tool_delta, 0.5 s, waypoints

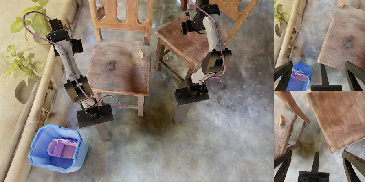R 309 880 838, -13 91 38, 96 3 27, 90. L -357 870 684, -10 90 43, 98 1 21, 90. Camera 1166, 0 89 45, 100 0 0

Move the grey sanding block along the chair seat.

R511448550498498505499 L495540548499487499500
